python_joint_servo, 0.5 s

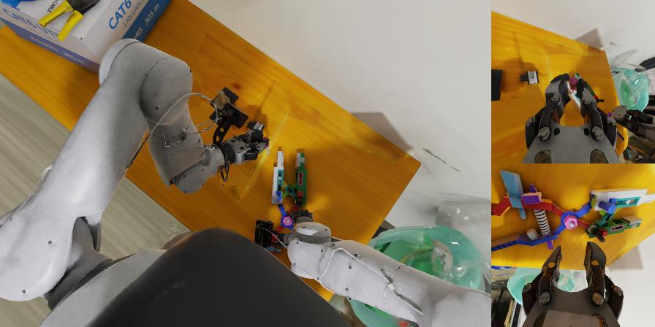R joints 21 -79 -53 -112 -38 -2 38, 330 -54 88, 25 14 -96, 79 54 29, 44. L joints -18 -79 83 -113 -69 -18 73, 436 163 161, 84 -35 -42, -12 -87 49, 12. Camera 182 20 1039, 19 16 -97, 63 -78 0
right.servo_j([0.361, -1.379, -0.930, -1.948, -0.657, -0.043, 0.672])
right.gripper.move(0.044)
left.servo_j([-0.323, -1.384, 1.444, -1.979, -1.196, -0.310, 1.266])
left.gripper.move(0.012)

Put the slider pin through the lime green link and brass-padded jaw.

right.gripper.move(0.045)
left.servo_j([-0.250, -1.465, 1.480, -1.814, -0.944, -0.192, 1.219])
left.gripper.move(0.000)
